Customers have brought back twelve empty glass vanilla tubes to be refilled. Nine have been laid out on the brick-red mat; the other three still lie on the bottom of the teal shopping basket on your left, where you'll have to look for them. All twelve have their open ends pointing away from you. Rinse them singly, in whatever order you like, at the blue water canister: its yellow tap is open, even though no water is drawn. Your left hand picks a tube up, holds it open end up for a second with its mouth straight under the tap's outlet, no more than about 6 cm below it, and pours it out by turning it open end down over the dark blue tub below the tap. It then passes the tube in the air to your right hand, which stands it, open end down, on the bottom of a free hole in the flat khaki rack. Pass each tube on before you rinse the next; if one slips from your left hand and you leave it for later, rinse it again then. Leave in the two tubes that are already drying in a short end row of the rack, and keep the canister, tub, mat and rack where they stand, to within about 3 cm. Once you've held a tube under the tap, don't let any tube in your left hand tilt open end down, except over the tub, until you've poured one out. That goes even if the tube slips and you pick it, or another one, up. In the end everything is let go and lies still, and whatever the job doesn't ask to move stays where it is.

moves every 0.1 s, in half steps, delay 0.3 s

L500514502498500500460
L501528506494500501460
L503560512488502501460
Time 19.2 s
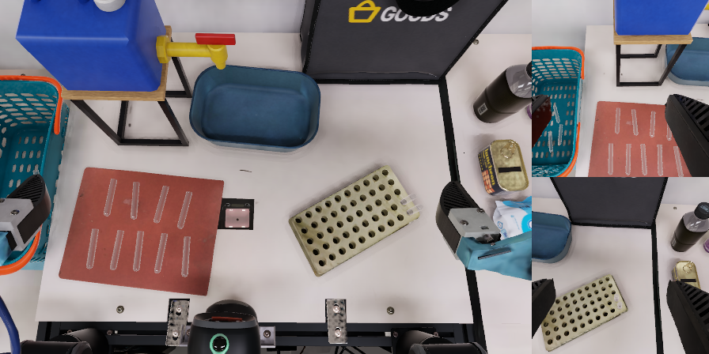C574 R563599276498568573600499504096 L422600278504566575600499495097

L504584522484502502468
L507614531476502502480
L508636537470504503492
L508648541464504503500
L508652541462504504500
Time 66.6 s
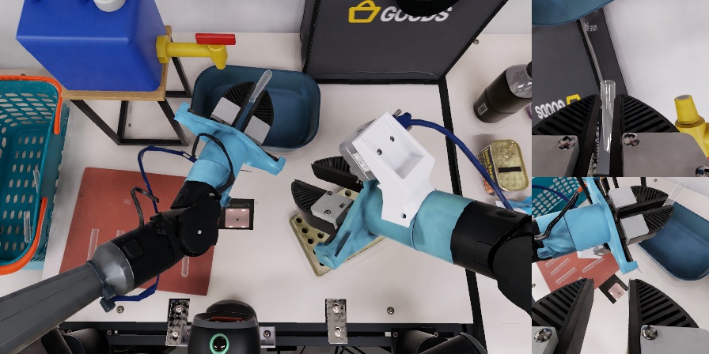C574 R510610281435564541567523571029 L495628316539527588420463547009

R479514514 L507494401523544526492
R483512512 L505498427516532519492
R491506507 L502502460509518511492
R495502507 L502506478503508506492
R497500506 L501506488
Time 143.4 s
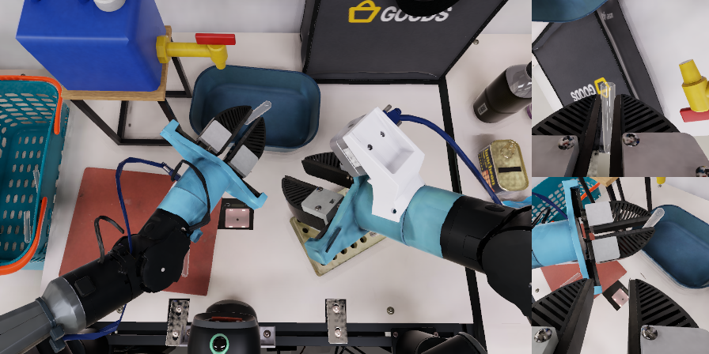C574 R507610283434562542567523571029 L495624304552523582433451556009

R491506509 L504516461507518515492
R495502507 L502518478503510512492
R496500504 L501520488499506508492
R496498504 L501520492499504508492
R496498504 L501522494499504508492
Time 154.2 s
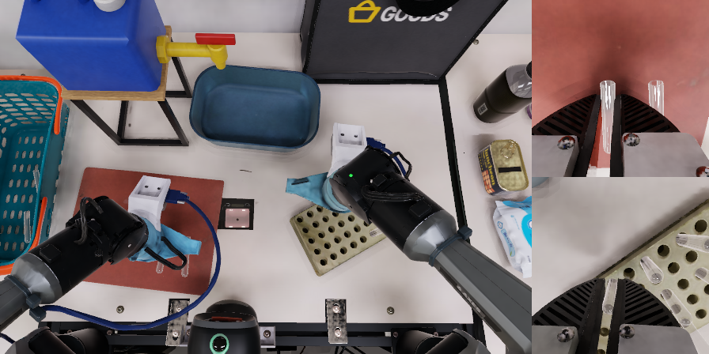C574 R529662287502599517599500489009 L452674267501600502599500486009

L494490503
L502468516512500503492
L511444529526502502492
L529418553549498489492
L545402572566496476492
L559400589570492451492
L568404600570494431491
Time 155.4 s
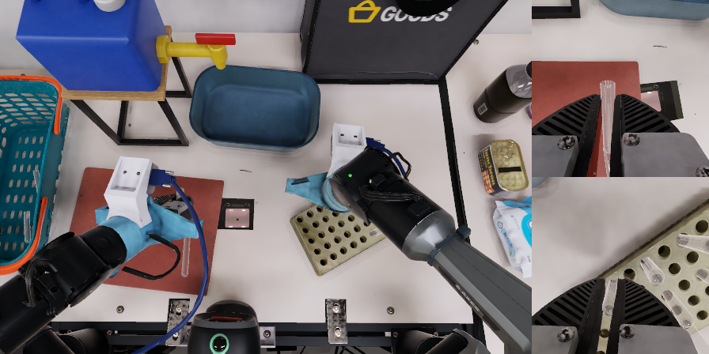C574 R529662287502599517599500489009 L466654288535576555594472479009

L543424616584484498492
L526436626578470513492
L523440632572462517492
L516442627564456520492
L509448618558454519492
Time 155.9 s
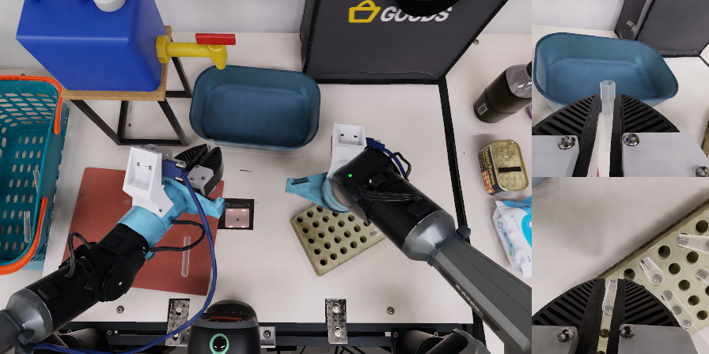C574 R529662287502599517599500489009 L479644308544534583590476463009

L502458586544462514492
L498466560533470509492
L495472533520482502492
L496476516512490497492
L495478509508496495492
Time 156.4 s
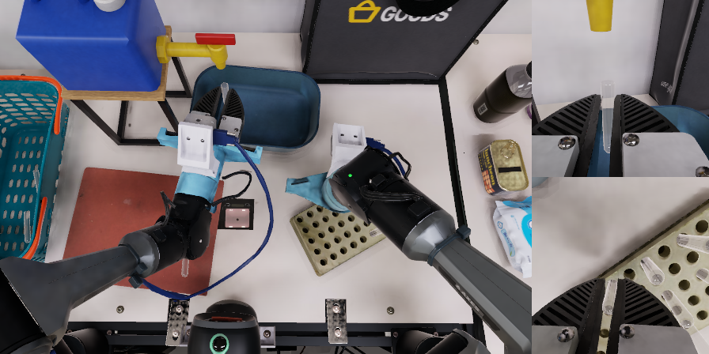C574 R529662287502599517599500489009 L482639330518507598598501482009

L496480504506496495492
L496482504506496495492
L496482504506496495492
L498482504506498495492
L498482504504498496492
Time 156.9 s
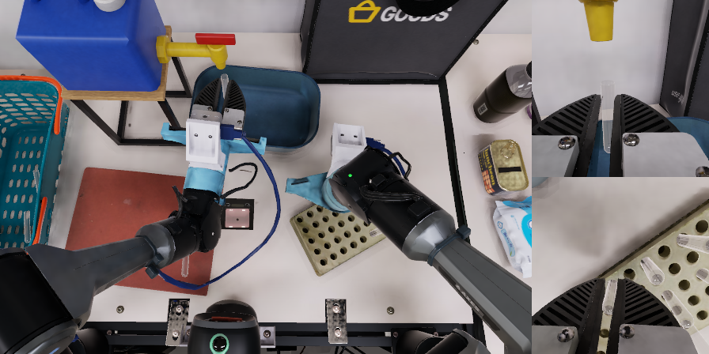C574 R529662287502599517599500489009 L482639331515504599599503485009

L498480504504498496492
L498482504504498496492
L498482504504498496492
L498482504503498494492
L498482504503498494492
R500500500500500502517 L498482504504498496492
R500500500500500502517 L498482504504498496492
R500500500500498502513 L498482504504498496492
L498482504503498494492
L498482504503498494492
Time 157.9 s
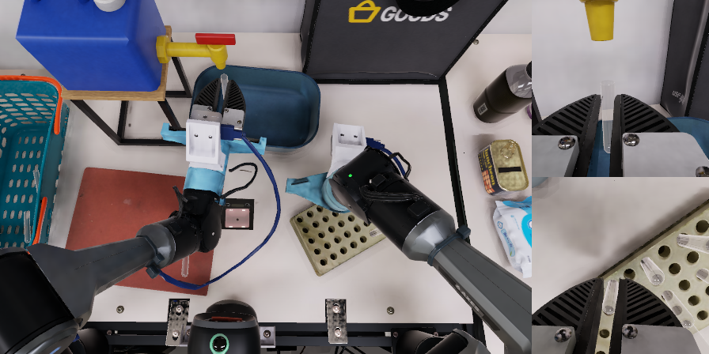C574 R529662287502599517599500489023 L482639331515503599599503485009

L498482504504498496492
L498482504504498496492
L498482504504498496492
L498482504503498494492
R498492500 L498482504503498494492
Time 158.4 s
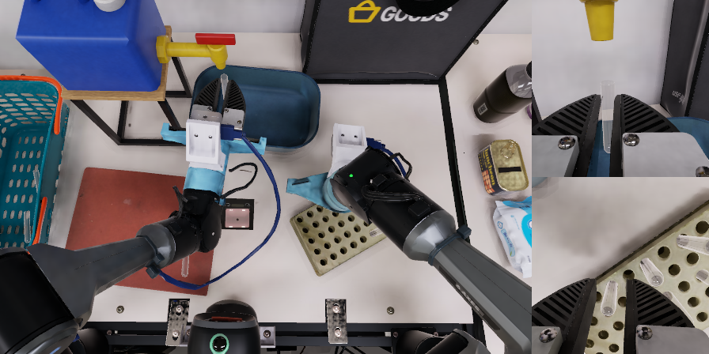C574 R529662287501599517599500489024 L482639331515503599599503485009

R500486500 L498482504504498496492
R500472498 L498482504504498496492
R500460498502498500500 L498482504504498496492
R499442494506494499505 L502482504503498490492
R499430490510488499505 L506482503503498486492
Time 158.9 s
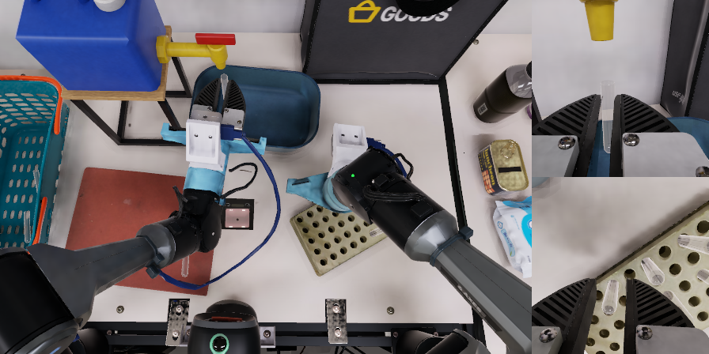C574 R529661287500598517599502489024 L482639331515503599599503485009

R499420488518478500500 L526484502494502462492
R499416486524470500500 L544488498488504441492
R498414484532464499500 L564492494477504408492
R500418480536460499500 L574494493469504384492
R500422478536460499500 L568492494461502367492
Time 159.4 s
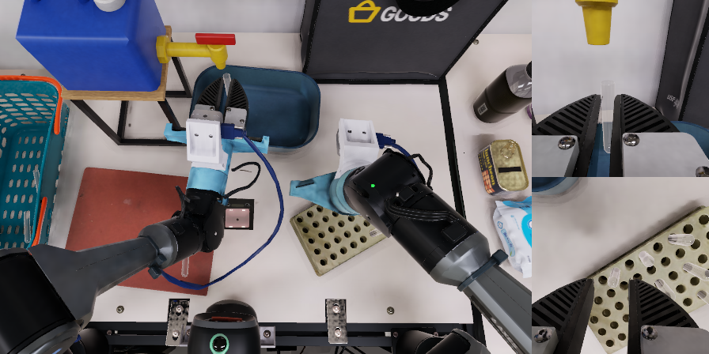C574 R528648286496597525600504498029 L485638331516503599598490484009

R498426480536460501500 L558488495459498359492
R491432487531464505500 L542484498456492357492
R485436491527468508500 L532478499454488358492
R478444496517472510500 L516472502455484360492
R470450497511474515500 L505464506454480358492
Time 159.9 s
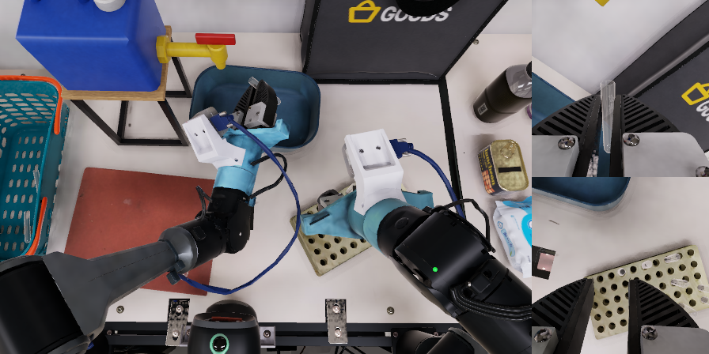C574 R528632281484588545597504526029 L499638329522512597556417498009

R462452502506474518500 L497458506456476357492
R460448506506476522500 L493458509456474357492
R460448506508476521500 L489460511455472360492
R458448506508476521500 L487460511455472362492
R458448506510476521500 L489462511462474379492
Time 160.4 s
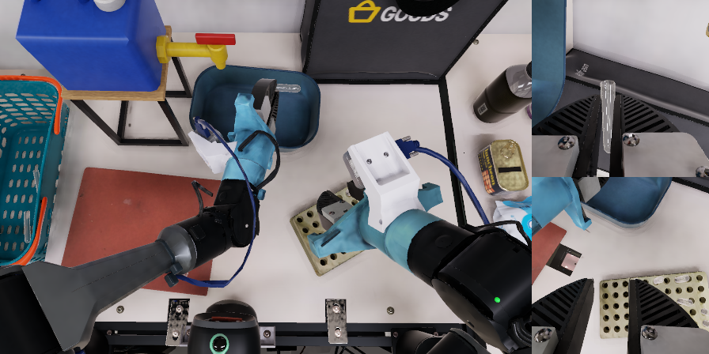C574 R523624280468583546590510543029 L501636329523522595464411529009

R458446506512476523500 L491464509468476397492
R459448508514476523500 L495468507479484428492
R459448508516476523500 L496470504488490453492
R461450508516478521500 L495470486496502480492
R463452508516480521500 L491470469504512496492
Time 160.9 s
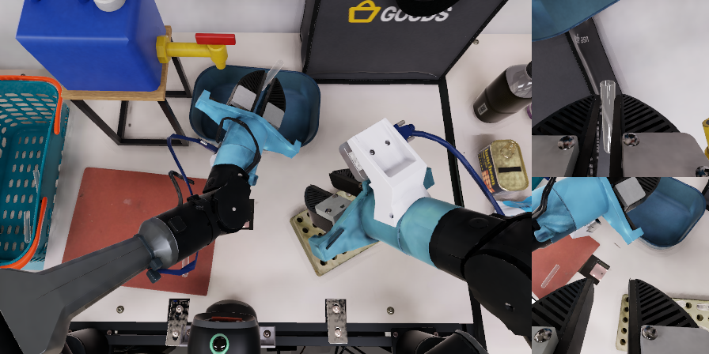C574 R516617281450575543579520558029 L500633330524530592411470533009

R463464510516482517500 L485468431511530515492
R465474511513486515500 L482470399517544529492
R469492513509492509500 L486468371525556536492
R471508515505496506500 L492466354530564539492
R475518514 L501468359533562535492
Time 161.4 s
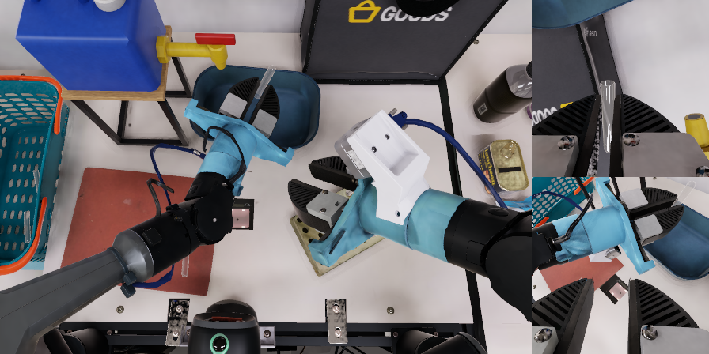C574 R509609281435564542568523570029 L496631321534529589415468543009

R477520512 L504470373531558531492
R483514508 L505474407526542522492
R486510505 L504478433519530514492
R488504505 L503482464513516505492
R490502503 L500486482506508501492
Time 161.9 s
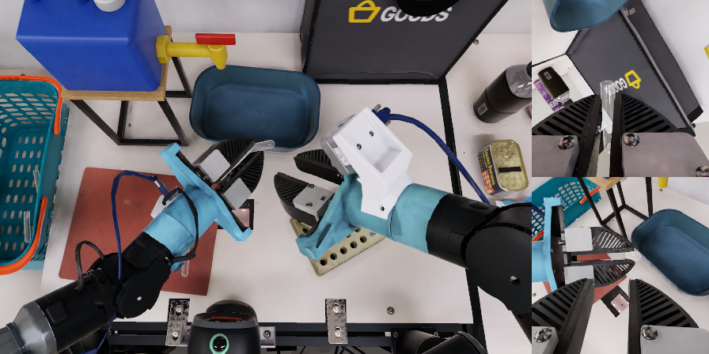C574 R505612284434561543567523571029 L495627295561526575449441562009

R492502503 L501486494
R494502503 L500486496
R494502503 L500486498
R494502503 L500484498
R494502503 L500484498
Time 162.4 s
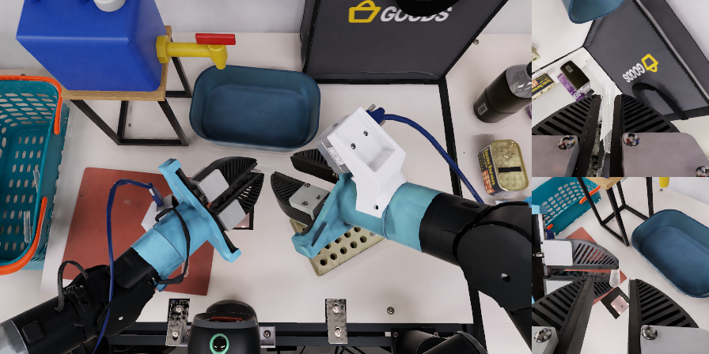C574 R505612284433561543566523571029 L496627290565526571456437563009

R494502503 L500484498
R494502503 L500484498
R494500501 L500484498
R496500500 L500484498
L500484498
L500486498
L500490500
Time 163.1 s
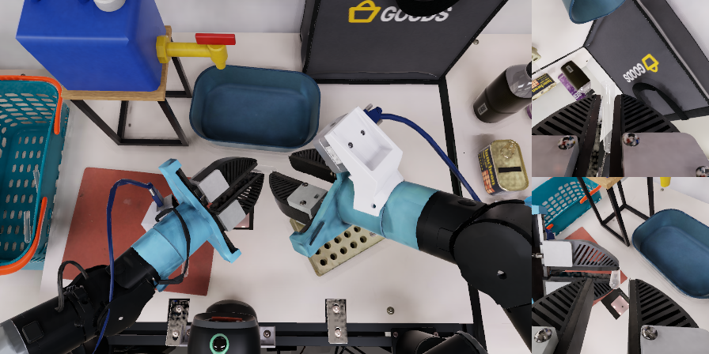C574 R504613284433561542566523571029 L496627290565525571456437563009

L500494500
L500496502
L500494502
L500494502
L500496502
L500494502
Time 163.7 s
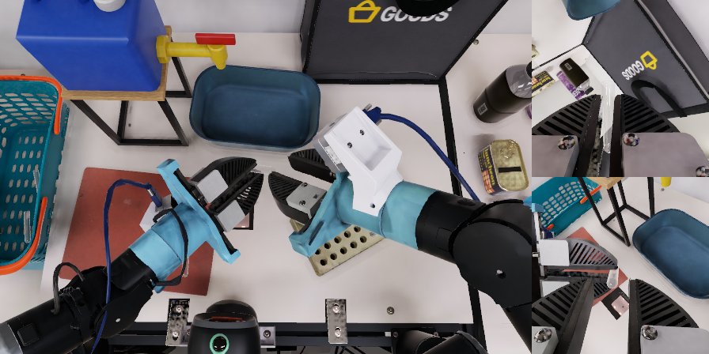C574 R504613284433561542566523571029 L495626290566525571455437563009

L500494502
L500494502
L500494502
L500494502
R496504500 L500494502
R492508503 L500494502
R485520507 L500496502
R479534510 L500496502
R475540510
R475540510
R481530508
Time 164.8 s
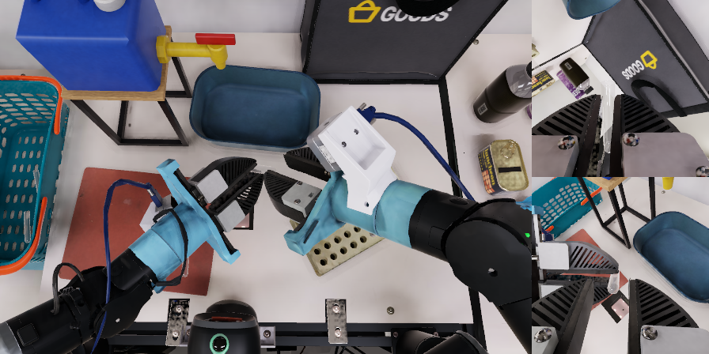C574 R502614285433561542566523572029 L495626290566525571455437563009

R485524507
R492514503
R498510500
R500506498500500498471
R500506498500500498471
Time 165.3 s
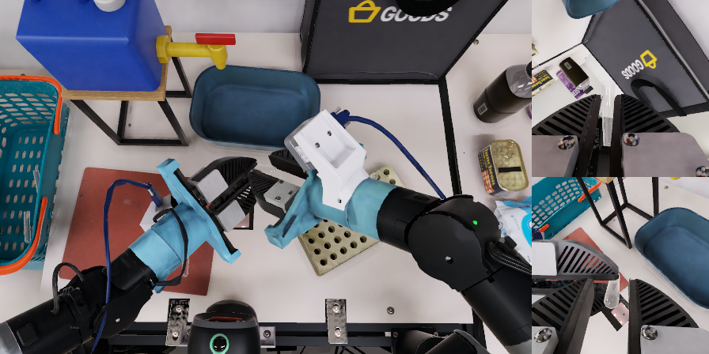C574 R498620287433561542566523571029 L496625290566524571455437563009

R502506498498500500484
R500506496498500500491
R502506496498498498491
R502506496498498498491
R502506496
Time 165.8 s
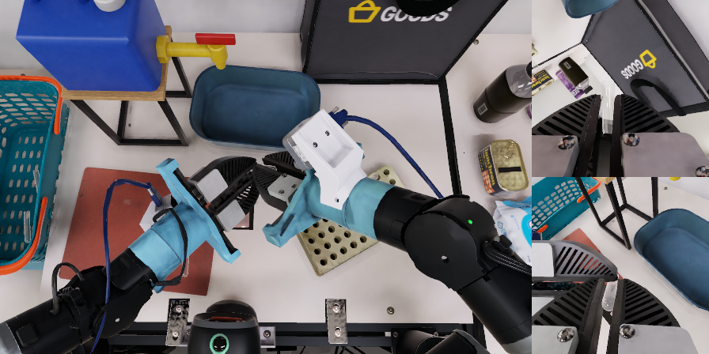C574 R498620288433561543566523571009 L495625290566524571455437563009

R500506496
R500506496
R502506496
R502506496
R502506496
R502506496
R502506496
R500506496
R500506496
R500506496
R502506496
R502506496
R502506496 L500500500500500500524
R500506496 L500500500500500500524
R500506496 L500500500502500500518
R502504496
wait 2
L500504498
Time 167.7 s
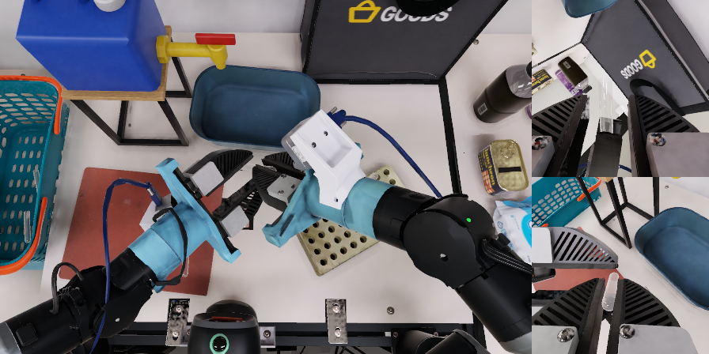C574 R497621288433561542566523572009 L496625290566524571454437563031

L500504498
L500506498
R510498499 L493506493
R520494500498502500491 L487506487498500504500
R542498498487510495491 L473514474502506516500
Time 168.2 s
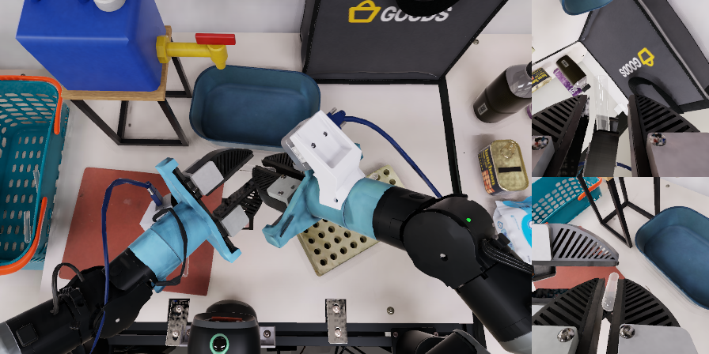C574 R497621287433561542566523572009 L496624290566523572454437562032

R560504494479518492491 L461522466505510528500
R581522484464534481491 L452546458509520547500
R592536477457548472491 L444564455510528563500
R602550472454564464491 L442582455512538579500
R606560472458572456491 L441590453513546591500
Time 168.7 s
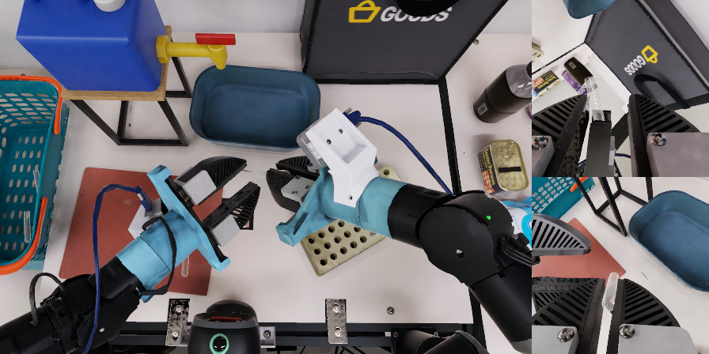C574 R505623286439569539572528564009 L491625286567527569465430562032

R600570472464574455491 L441594453511554597500
R594580475468574457491 L442586455509560598500
R575590483473564466491 L442582455503568598500
R563598486473554474491 L440584456495572599500
R542586494481536486491 L436588456484580604500
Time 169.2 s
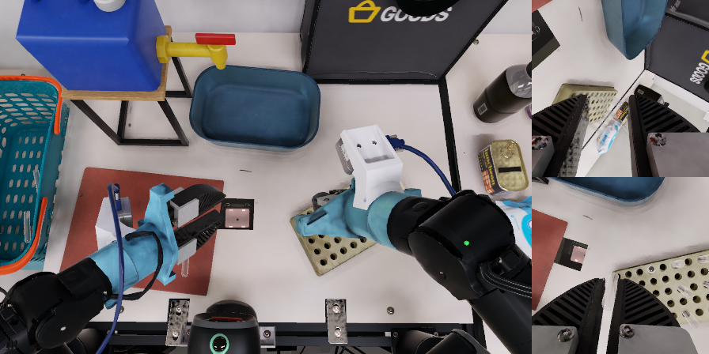C574 R525636279479592532597516516009 L479641277560561552528423557032

R526570500487522493491 L433590454476586605500
R513544509498512496491 L436584458469582595500
R507528511502506500491 L438578460466576586500
R503514512 L453564468472558563500
R503506510 L462554476478542544500
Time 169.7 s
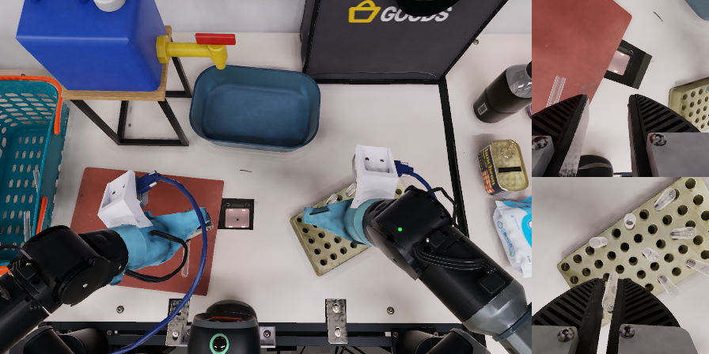C574 R533652276497598521600504491009 L468656270526595520592470526032

R503504508 L474536482486524525500
R503502508 L483524488491512515500
R503502506 L489514489493504509500
R505502506 L491510491494502505500
R503502506 L491506489494502505500
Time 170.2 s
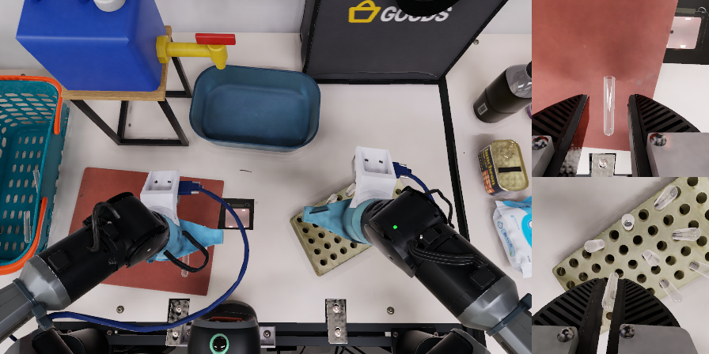C574 R533654276497598522599505490009 L462666267501600504600498502032

R503502508 L491506489494502505500
R503502508 L491506489494502505500
R505502506 L491506489494502505500
R503502506 L491506489494502505500
R503502508 L491506489494502505500
R503502508 L491506489494502505500
R503502506 L493506491494500505500
R503502508 L493504493
R503502508 L495502494
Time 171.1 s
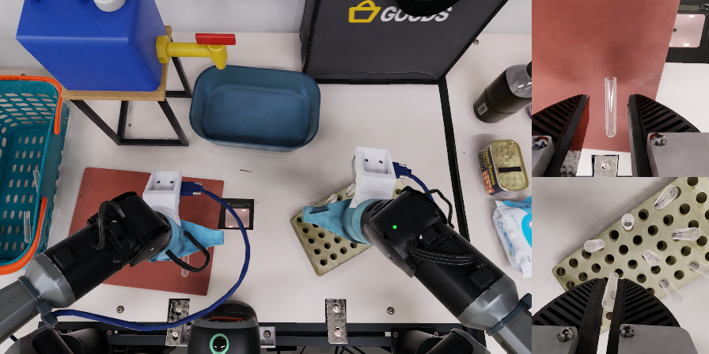C574 R533654276497598521599505490009 L462666267501600504600499500032

R503502508 L498502496
R503502508
R505502506
R505502506
R502500504
hold
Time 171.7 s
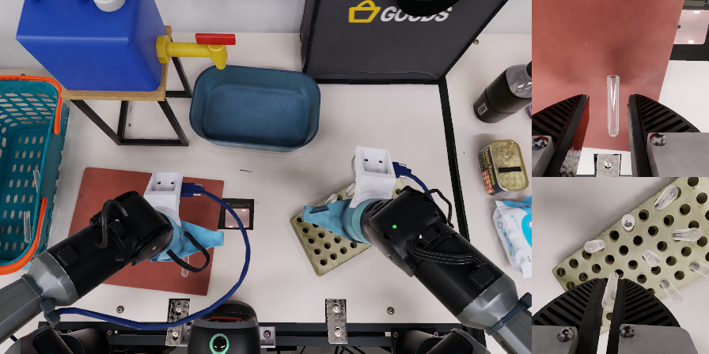C574 R533654277497598522599505490009 L462667266499600503600501500032

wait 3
R502504502498502498491 L500504498
R502510502498502496491 L502510498
R502512502496502496491 L504522496
R502514500496500496491 L506532495502502500500
R502514500494500497491 L508536497
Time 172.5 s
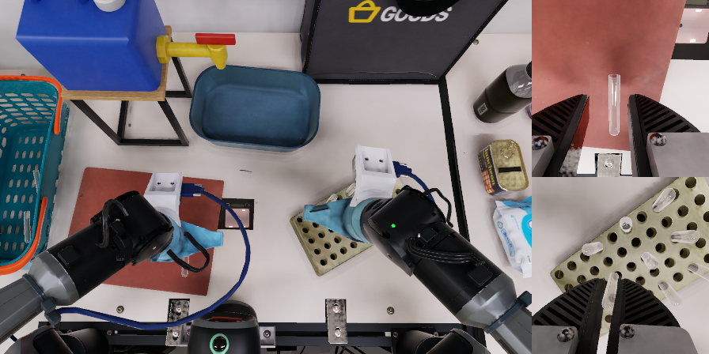C574 R533655277498598521599504489009 L461667266499600502600501500032

R502514500494500497491 L508534499
R500518502 L506526501
R496518502 L504518504
R496522502 L504512504502500498468
R498528498502500500491 L504508504502500498468
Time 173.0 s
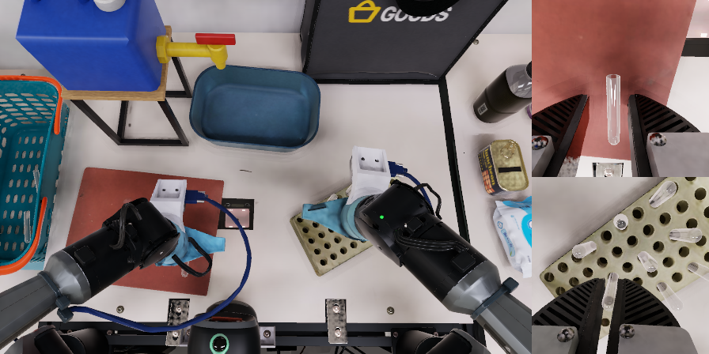C574 R534658277502598517599500488009 L461673264498600501600502499032

R500520496 L502506504502500498482
R500510498 L500506502502500500492
L500506502502500500492
L500506502502500500492
L500500502
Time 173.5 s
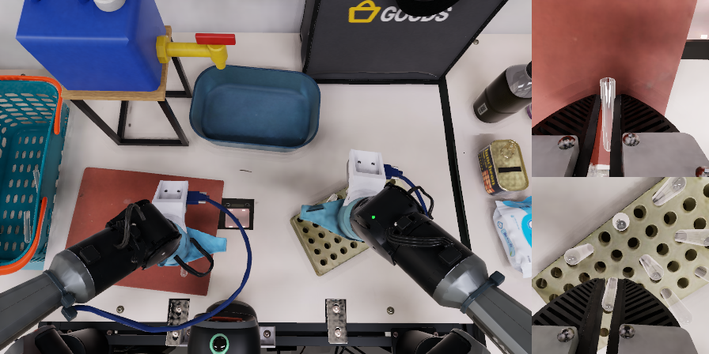C574 R534662277502598518599501488009 L462674265498600501600502499009

L500494502
L505472512512502501492
L508452523522502502492
L519426548542502494492
L524408566557500489492
L532406583561500466492
L539406593561500448492
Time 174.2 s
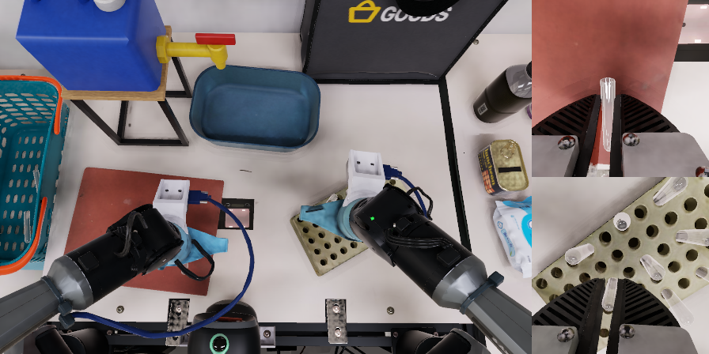C574 R534662277502598518599500488009 L463670267498599511600502498009

L545418596560508432492
L543426592559514426492
L543428590568518437492
L545426590577518446492
L549428572571516461492
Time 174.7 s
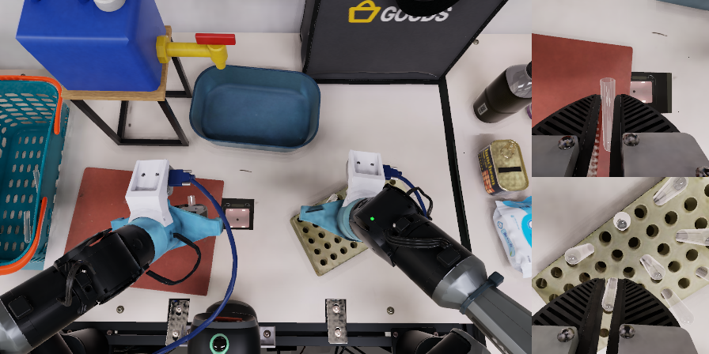C574 R534662277502598518599500488009 L469655284528584547596473493009

L532436563563508482492
L525440570568500496492
L515446591573486509492
L516444603576480517492
L515444615573470523492
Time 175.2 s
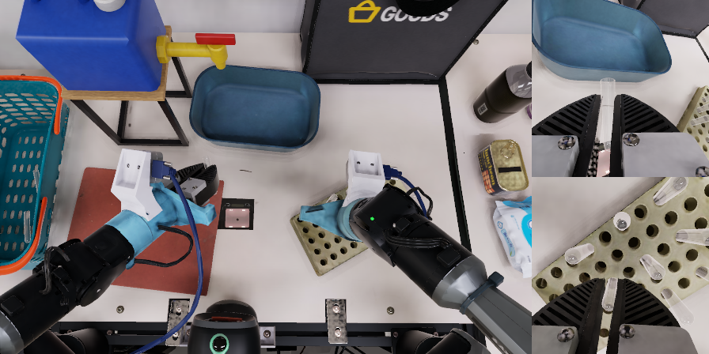C574 R534662277502598518599500488009 L477646298550549571586460468009

L514444623569462524492
L513446615560460522492
L508450602554458519492
L501458574542466514492
L499464552531474509492
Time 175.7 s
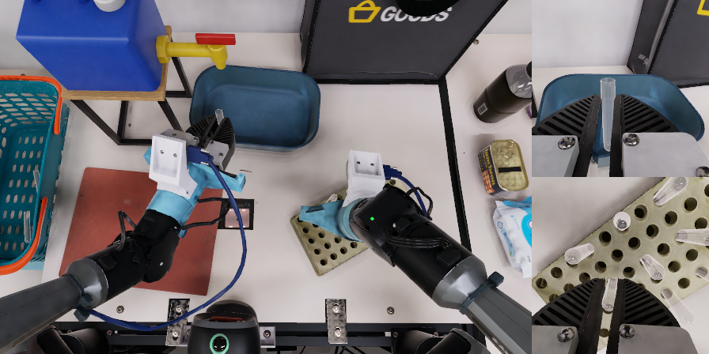C574 R534662277502598518599500488009 L481642321530519593595490471009

L496472526518484504492
L497476512512492499492
L498478504508496497492
L498478502508498497492
L498478502508498497492
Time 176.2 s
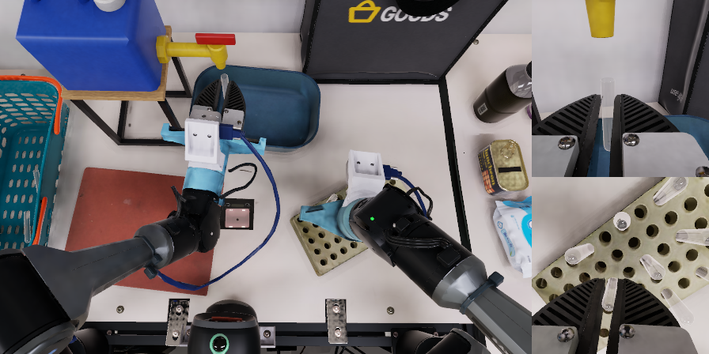C574 R534662277502598518599500488009 L482639331515505599599502485009

L498478502506498497492
L498478502506498497492
L500480502506498497492
L500480502506498497492
L500480502506498497492
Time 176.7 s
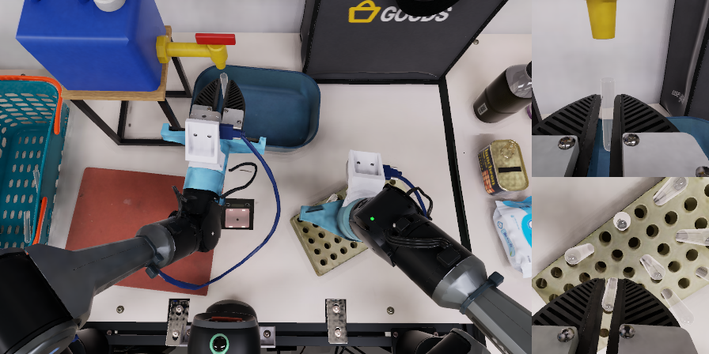C574 R534662277502598518599500488009 L482639331515504599599502485009

L500478502506498497492
L498480502506498497492
L498480502506498497492
R500502500500500500517 L500480502506498497492
R500500500500500500517 L500480502506498497492
R500500500500500500513 L500480502506498497492
L500480502506498497492
L498480502506498497492
L498482502506498497492
L498486500
L498488500
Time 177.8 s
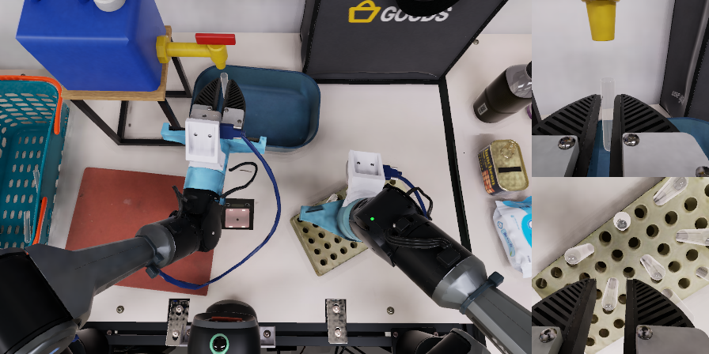C574 R534662277502598518599501488024 L482638331515503599599502485009

L500490500
R500496500 L500490500
R500490500 L498490500
R500476498 L498490500
R500464498500498500500 L498490500
R498444498506494501505 L498490500
R494432499510488503505 L498490500
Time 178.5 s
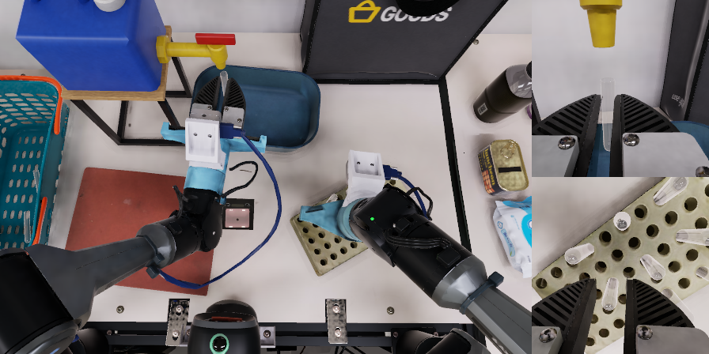C574 R534662277502598518599501488024 L482638331514503599599502486009

R492422499516480502500 L502490500501500494492
R490418499522474502500 L506492499499500490492
R488416501528466501500 L528496497493504467492
R486414501534462503500 L546500494487506443492
R486414503536460503500 L566504492475508410492
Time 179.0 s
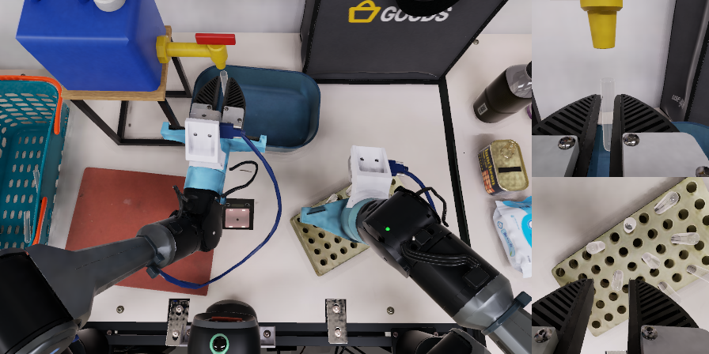C574 R532650277499597525600502497029 L482637332514502599599501486009

R484414504536462503500 L577512491465508389492
R482420504531464505500 L571510491458506371492
R478422506527468508500 L561508490455502366492
R475430508519472510500 L546502494453496364492
R469436507513474515500 L534498495451494362492
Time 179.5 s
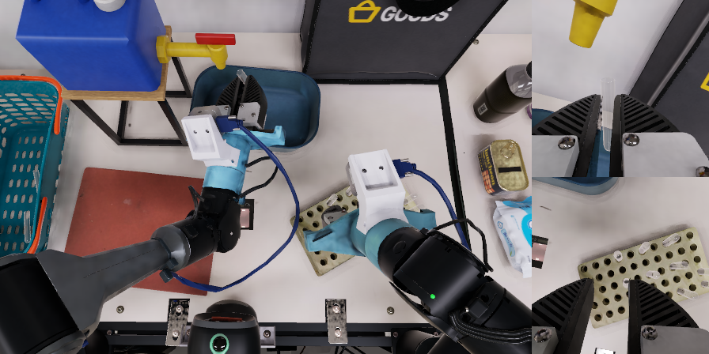C574 R529635277488589544597502523029 L494635330519505598581443487009

R465442507508476519500 L518492498451488362492
R465446509506476522500 L508484501453486362492
R463448510506476522500 L500480504453482364492
R461448510506476522500 L496478504453480364492
R461448510508478523500 L493478507453476364492
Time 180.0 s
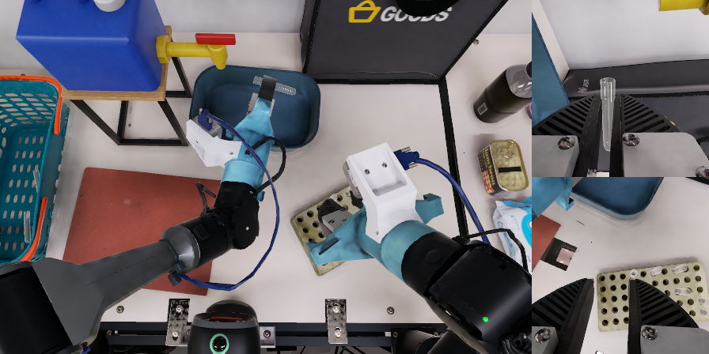C574 R524626278473584546591507540029 L501635329521517596499402517009

R461448510510478523500 L491478507453474366492
R461450512512476523500 L492482505459478383492
R461448512514476523500 L494484505464482401492
R461448514516476523500 L498488502476488434492
R461448514516478523500 L500490500484494457492
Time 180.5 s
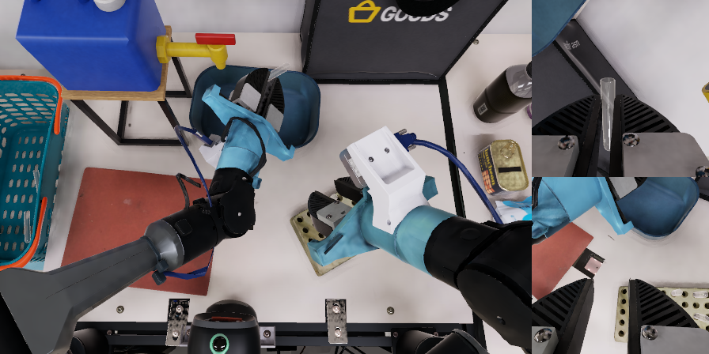C574 R518618279455578543583518554029 L500632330523526594420450533009

R463452516516480521500 L498490482495506484492
R463456516518482520500 L495490464500516502492
R465468515516486517500 L489488425508532521492
R467478515513488515500 L486490395513546535492
R473494515509494509500 L489488366522560542492
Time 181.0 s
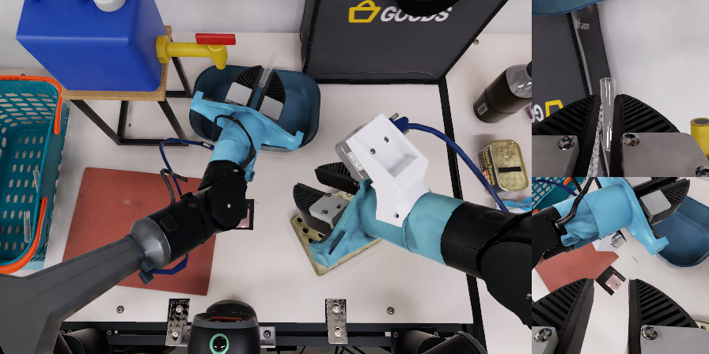C574 R511612281439568541571523567029 L499630329526528592408478533009

R475506514505496506500 L496486348528568546492
R481510514 L502488353530566541492
R481510512 L505492367530560537492
R485506507 L507496401523544528492
R488502505 L507500427516532521492
